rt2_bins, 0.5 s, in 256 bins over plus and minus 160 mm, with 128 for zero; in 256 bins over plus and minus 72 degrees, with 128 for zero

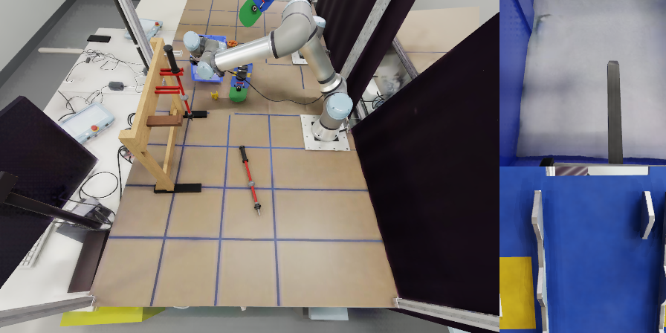R 348 -337 399, -20 92 32, 69 -10 71, 69. L 708 -26 121, -1 -57 -82, -100 3 0, 72. Camera 453 1085 914, -2 -47 -88, -100 -1 3

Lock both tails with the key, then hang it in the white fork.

0 128 128 128 128 128 128 168 93 100 167 130 142 136 162
